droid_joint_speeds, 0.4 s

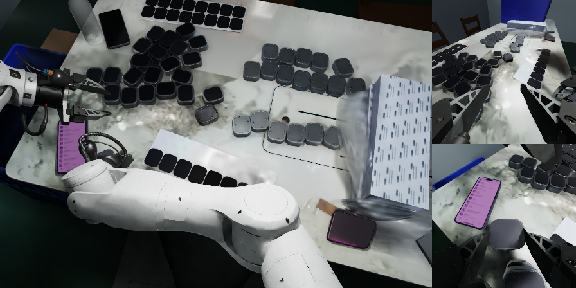R joints -37 -106 -7 -67 99 24 -59, 368 296 46, 49 34 -80, 57 -82 0, 60. L joints 37 -34 -21 -48 -47 -12 -71, 499 307 121, 29 -77 -58, -94 -35 0, 64. Camera 111 -39 835, 41 7 -91, 16 -99 0

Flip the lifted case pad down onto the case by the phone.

[-0.02, 0.00, -0.02, 0.02, -0.02, -0.02, 0.02, 0.41, 0.00, 0.00, 0.00, 0.00, 0.00, 0.00, 0.00, 0.23]
